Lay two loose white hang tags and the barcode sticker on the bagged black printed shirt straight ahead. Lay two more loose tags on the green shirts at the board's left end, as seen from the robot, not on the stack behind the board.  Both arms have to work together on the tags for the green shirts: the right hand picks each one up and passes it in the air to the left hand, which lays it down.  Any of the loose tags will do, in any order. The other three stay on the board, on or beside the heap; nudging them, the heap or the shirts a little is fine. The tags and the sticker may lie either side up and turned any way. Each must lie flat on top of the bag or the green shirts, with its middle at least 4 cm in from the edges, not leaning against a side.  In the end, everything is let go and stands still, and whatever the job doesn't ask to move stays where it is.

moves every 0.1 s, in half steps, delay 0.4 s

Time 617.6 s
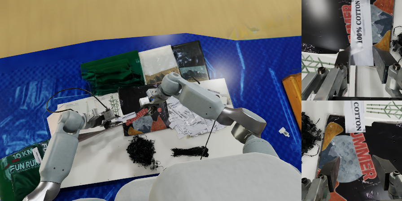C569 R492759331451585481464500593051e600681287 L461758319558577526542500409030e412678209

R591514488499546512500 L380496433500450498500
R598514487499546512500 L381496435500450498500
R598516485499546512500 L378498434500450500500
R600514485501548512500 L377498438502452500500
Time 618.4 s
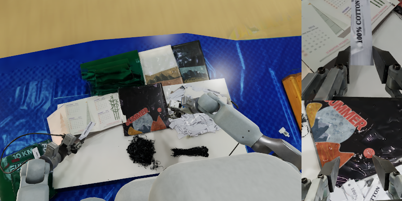C569 R527763333438577512517498599051e629682255 L411756295528575560591500458030e420665170

R588516486503540508500 L373508444502454500500
R567524490501530506500 L372512446502456500500
R541530490502520504500 L374512448504456500500
R522528496500510502500 L372516450504456500500
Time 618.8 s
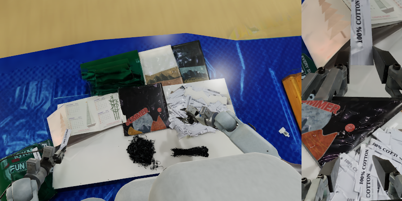C569 R547766331439571536550499587051e637679233 L385756283506575566600500491030e430667162

R509526495 L374520450502458498500
R502512500 L376526454502460498500
R498504500 L375534456504462500500
L410556470502472500500
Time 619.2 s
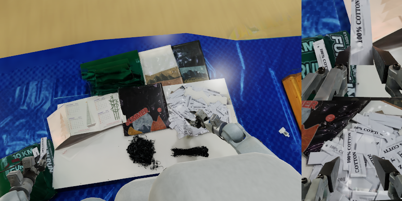C569 R559770330444567548565500576051e637677222 L359759271485574566597500523030e435671163

L444572481502482500500
L479562492500492498500
L494546495
L498518502
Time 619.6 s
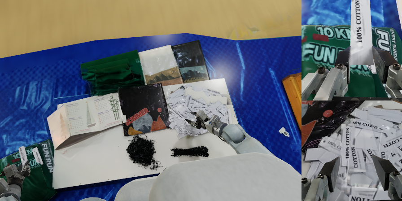C569 R560772330445568548566500575051e637678222 L334765262467573561588500548030e433677171

L500506502
hold
L500498504
L500498504
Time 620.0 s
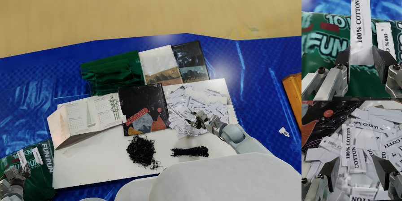C569 R560772330444568548566501575051e637678222 L329776260464573559585499553030e431681178

L500498504
L500498504
hold
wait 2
R498508504 L500506502
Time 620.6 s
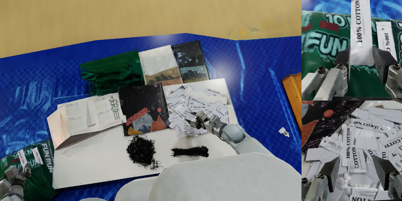C569 R560772330444568548566501575051e637678222 L329776260464573559585499553030e431681178

R495516506 L502512502
R491530513 L502528500
R486540519 L502538498
R491538515 L504542496
R497532508500502500500 L502538496
R502524502 L502528498
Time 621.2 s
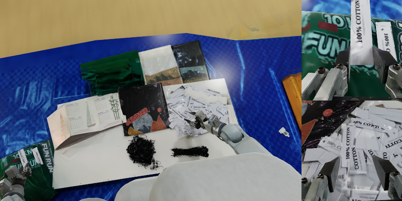C569 R558775331444568548565500576051e635680223 L329778261464572559585499552030e431682180

R502518500 L500520498
R502508502500502498472 L500510498500500500518
R502504502500502498472 L500504498500500500518
R500500502500500500480 L500502498500500500513
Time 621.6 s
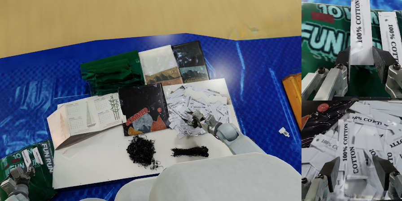C569 R557781333444567548566501575051e631684225 L330785260464572559585499553030e430683183

R500500500500500500494
R502500500500500500494
R502500500500500500494
R502500500500500500504
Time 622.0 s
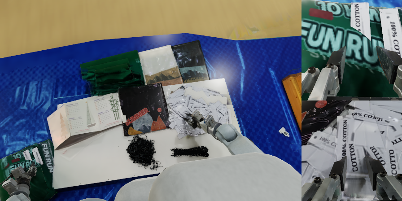C569 R557783333445568549566500575029e630684226 L330786261464572559585499552045e430684184

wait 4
R502492500 L500492498
R500486500 L500484498
R498464500 L503460494500498500514
R498446502 L507442491500498500514
R487440509 L509416485502500502531
R475444510 L512400481502500502524
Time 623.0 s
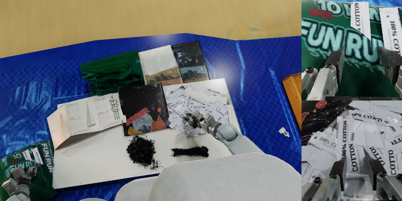C569 R557782333445568548566500575029e631683225 L330785260465573559585499552046e431683182

R450464516502504500500 L510408481502502502530
R434482522 L507418487502502502519
R399488527500504502500 L505444490502500500516
R384486536502508502500 L504462496502500502508
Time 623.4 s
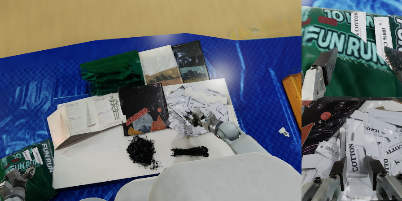C569 R555773334445568548566501575029e633682225 L332774257464573558585499553072e434680175

R372482538502508502500 L502482498
R372486536500506502500 L500492500
R392488536502504502500 L500496500
R413492528502504500500 L500496500
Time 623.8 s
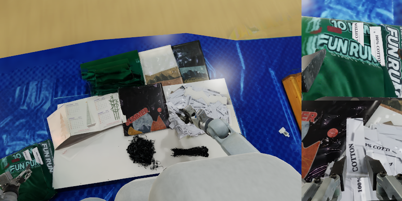C569 R541770338447568551569500572029e625688227 L334761254464573559585499553099e437676167

R444516519 L498496500
R457532512500502500500 L498496500
R483554506e483504527
R492560503e494502526
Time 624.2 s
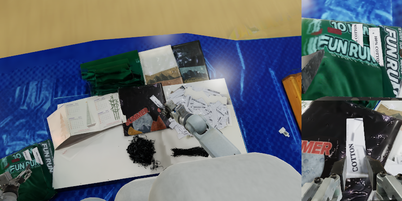C569 R518768345449567553572500569029e609697233 L334759254464572559585499553101e438676166

R502550500
R502532500 Le492492495
R496510502500500500518 Le492492495
R498502502500500500518
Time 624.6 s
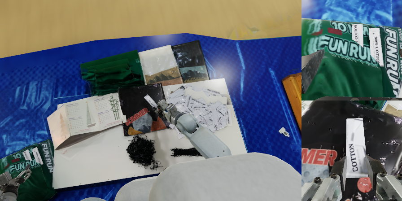C569 R510775347449567554573500568029e602699237 L334759254464572559585499553101e438675166

R498498502500500500513
R496498502
R496498502
hold
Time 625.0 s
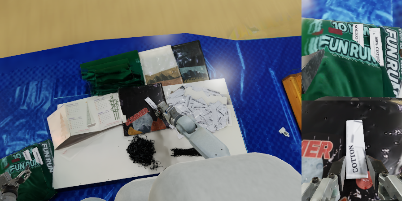C569 R511781347450568554573500568038e601699238 L334759254464572559585499553101e437675165

hold
hold
hold
hold
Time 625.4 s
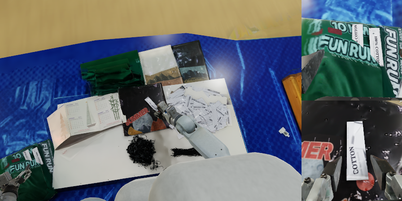C569 R511780347450568554573500568046e601700238 L334759254464572559585499553101e437675165

hold
R500490500
R500478500
R506450501
R516434499500504500500
R541444496502510502500
R559464487502514502500e547482464
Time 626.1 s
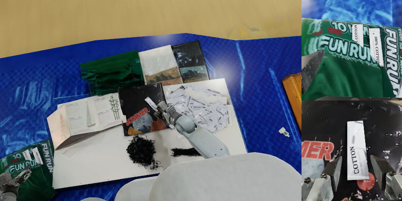C569 R510779347450568554573500568046e601699238 L334759254464572559585499553101e437675165

R597490475500518500500e557476449
R611494472502520500500
R624500467500526500500
R628500468500526500500
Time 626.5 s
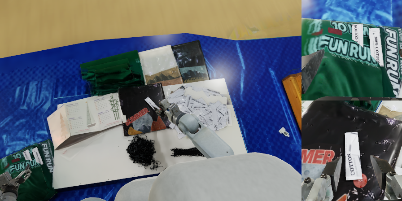C569 R516769346452568556576500565046e606698234 L334759254464572559585499553101e437675165

R628498468500526500505
R632500468500526500505
R630500468500526500500e540456441
R632500468500526498500e535456445
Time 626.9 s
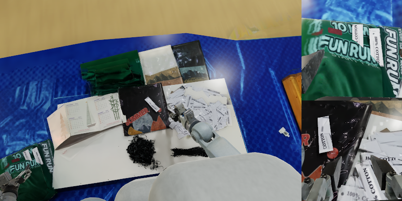C569 R538769341462568563586500552046e616693221 L334759254464572559585499553101e437675165

R629498470500526498500
R630498468500526500500
R629498470500526500500
R629500470500526498500
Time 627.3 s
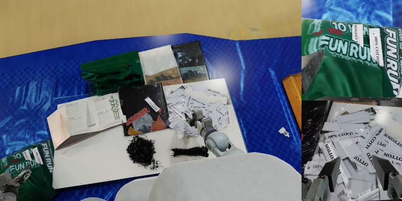C569 R565769334474568569594500535050e623685208 L334759254464572559585499553101e437675165

R611506474500520498500
R595514477500518498500
R556522485500510500500
R523526492
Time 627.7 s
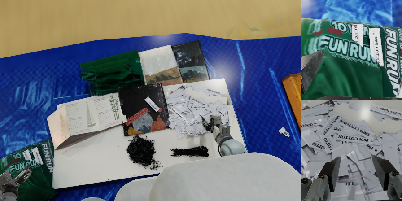C569 R590769328487568573599501516050e627678198 L334759254464572559585499553101e437675165

R506516499
R500504502
hold
hold
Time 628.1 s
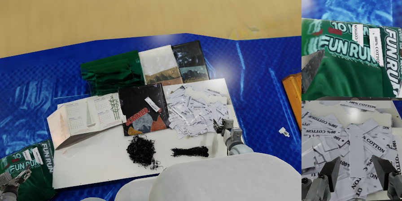C569 R605772324495568574600500507050e627674194 L334759254464572559585499553101e437675165

hold
R499512508
R499526514
R503540516
R502548518
R503540512
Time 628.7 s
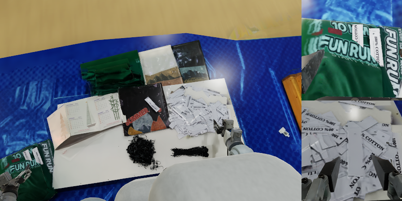C569 R606774324495568574600500507050e627675195 L334759254464572559585499553101e437675165

R502526504
R500512500500502500473
R500504500500502500473
R500502500500500500481
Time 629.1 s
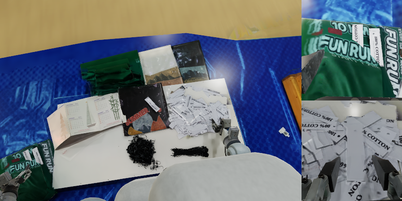C569 R606782328495567574600500507050e624680199 L334759254464572559585499553101e437675165

R502502498498500498494
R502502498498500498494
R502502498500500500494
R502502498500500500504
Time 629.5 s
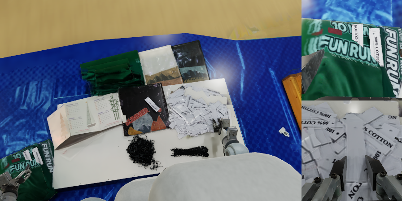C569 R606784328495567574600501506029e623681200 L334759254464572559585499553101e437675165

hold
hold
hold
R502492498
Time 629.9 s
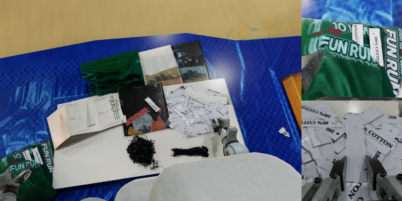C569 R606784328495567574600500506029e624681200 L334759254464572559585499553101e437675165

R502484498
R496458502
R491432507
R461432512504492500500
R432446514504486500500
R398468513502482502500
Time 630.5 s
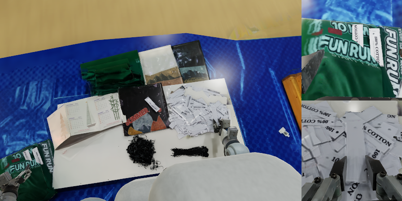C569 R606782327496568573600500506029e624680199 L334759254464572559585499553101e437675165

R380482515502480502500
R370486518502478502500
R368486518502478502500
R368484518504478502500
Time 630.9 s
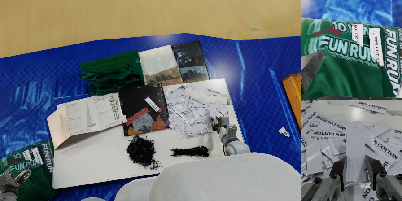C569 R597772328492568573599499512029e626678198 L334759254464572559585499553101e437675165

R368484518504478502500
R368486518502478502500
R368486518502476502500
R370488518502476504500
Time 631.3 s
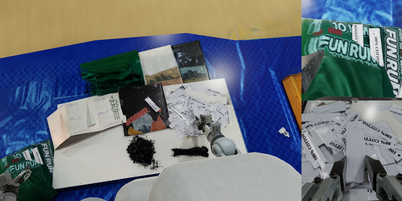C569 R569771331479568570596499529029e623684205 L334759254464572559585499553101e437675165

R370488516502478504500
R370488516502478502500
R366488514502476502500
R370488516502478502500
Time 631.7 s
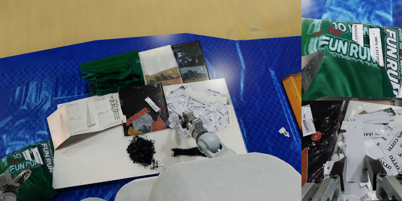C569 R543770333467568565589500545029e617690213 L334759254464572559585499553101e437675165

R372488516502478502500
R388502514502480502500e461518571
R407516511500484500500e467512569
R445544509500490500500
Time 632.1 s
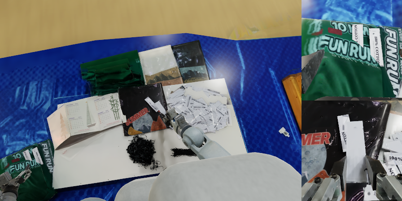C569 R521769335459568560582500557029e610696223 L334759254464572559585499553101e437675165

R469560507
R494556501
R494532499
R492506503502498502518e503498516
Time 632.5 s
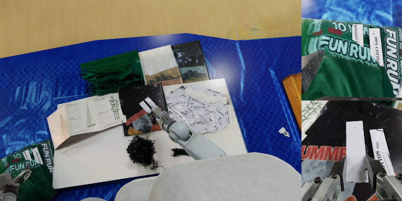C569 R499772338450567555574500567029e601699235 L334759254464572559585499553101e437675165

R492496503502498502518e507498515
R498496504502500500513
R498496504
R496496504
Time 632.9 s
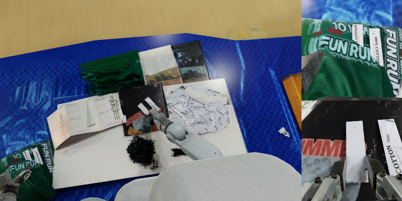C569 R498781337450568554574501568033e599700238 L334759254464572559585499553101e437675165

R496494502
R496496502
R496496502
R498496502
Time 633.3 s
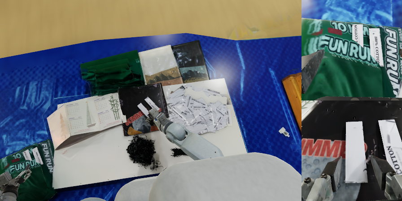C569 R498781337450568554574500568046e599700239 L334759254464572559585499553101e437675165

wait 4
R500488500
R500478500
R508450501
R514430501
R543424508502508500500e547484490
R575434511502516500500e558480479
R614470510502520498508
